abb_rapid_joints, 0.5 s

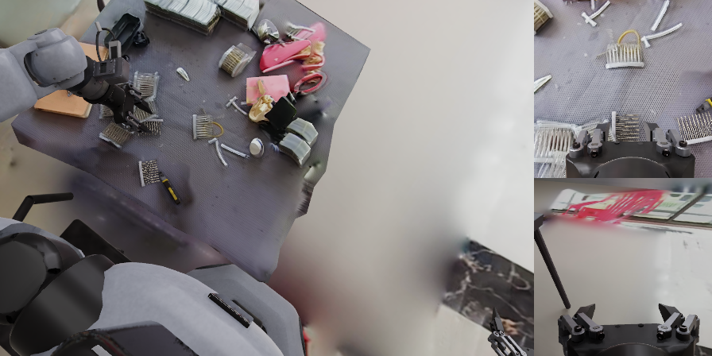R joints -97 44 68 105 34 -32 -46, 417 -448 100, 75 32 -58, 38 -93 -3, 90. L joints 151 -14 -99 -109 -29 32 50, 308 444 45, 18 -23 -96, -78 -62 0, 49. Camera 148 -28 970, 22 16 -96, 59 -80 0
T_ROB_R: MoveAbsJ [-97.0,43.9,68.1,105.1,33.6,-31.6,-46.4], vmax, fine, tool0;
T_ROB_R: g_MoveTo 89.8;
T_ROB_L: MoveAbsJ [151.1,-14.5,-98.9,-109.0,-29.3,32.0,49.8], vmax, fine, tool0;
T_ROB_L: g_MoveTo 48.8;

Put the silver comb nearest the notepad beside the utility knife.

T_ROB_L: MoveAbsJ [151.5,-12.6,-96.8,-108.0,-30.3,30.9,47.3], vmax, fine, tool0;
T_ROB_L: g_MoveTo 48.1;
